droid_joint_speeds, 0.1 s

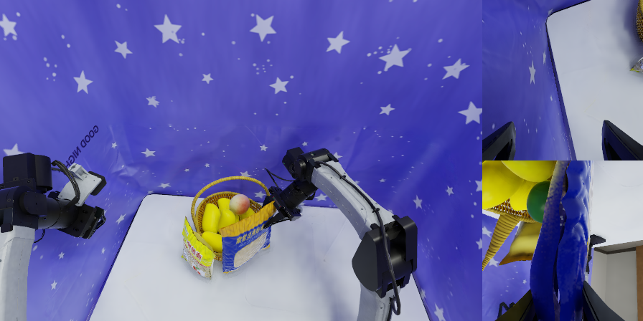R joints 18 111 106 -86 -48 75, 302 -77 217, -25 70 -67, -87 -47 -17, 30. L joints 14 76 99 -84 6 35, 272 358 320, 51 1 -86, -33 -92 -21, 68. Camera -71 3 842, 70 -3 -71, -4 -100 0

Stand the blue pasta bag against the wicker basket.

[-0.01, -0.02, -0.16, 0.13, -0.03, 0.00, 1.00, 0.00, 0.00, 0.00, 0.00, 0.00, 0.00, 0.30]
